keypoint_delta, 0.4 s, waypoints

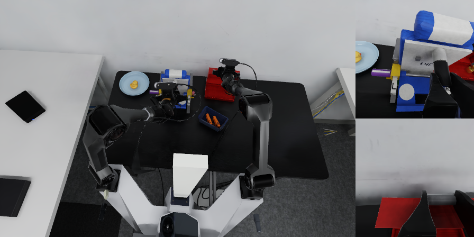R 281 840 759, 13 44 89, 99 0 -14, 40. L -3 772 552, 20 50 84, 97 -20 -11, 23. Camera 988, 2 89 46, 100 -2 0

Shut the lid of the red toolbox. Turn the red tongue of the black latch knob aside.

R490503444504514492496514492 L474509504539474489568489491
